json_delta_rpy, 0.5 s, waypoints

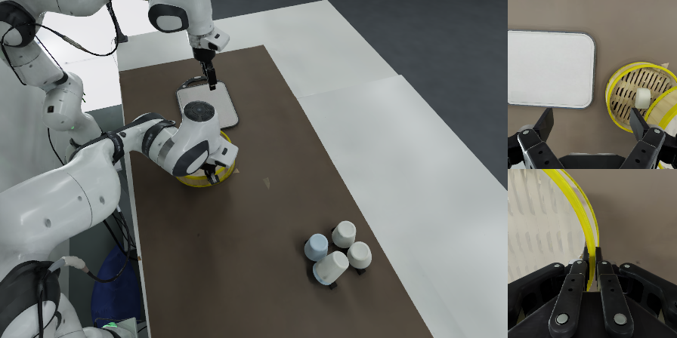R 427 -39 183, -2 13 -99, 10 -99 -14, 9. L 520 298 279, 3 3 -100, 3 -100 -3, 88. Camera 396 -576 1003, 18 53 -83, 95 -32 0

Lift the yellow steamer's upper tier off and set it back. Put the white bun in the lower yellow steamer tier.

{"right": {"position": {"x": 20.9, "y": 72.2, "z": -30.1}, "rotation": {"roll": -1.7, "pitch": -0.7, "yaw": -0.6}, "grip": 0.00}, "left": {"position": {"x": 15.1, "y": 27.6, "z": 21.8}, "rotation": {"roll": -1.6, "pitch": 1.8, "yaw": -1.9}}}
